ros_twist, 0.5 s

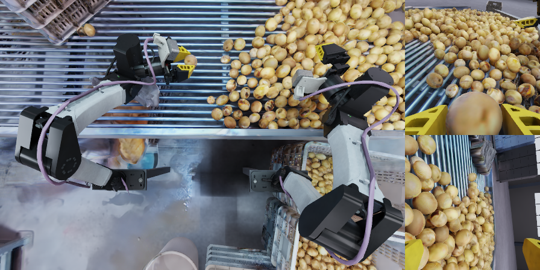R 367 -350 698, 89 34 -31, 37 -12 92, 85. L 388 14 676, 26 -93 -25, -95 -30 11, 44. Camera 78 -64 1265, 12 6 -99, 0 -100 -6

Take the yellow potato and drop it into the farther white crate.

right_twist: {linear: {x: 0.021, y: 0.265, z: 0.012}, angular: {x: 0.03, y: -0.32, z: 0.89}}
right_gripper: {position: 0.085}
left_twist: {linear: {x: -0.007, y: -0.007, z: 0.012}, angular: {x: -0.18, y: -0.08, z: -0.05}}
left_gripper: {position: 0.000}
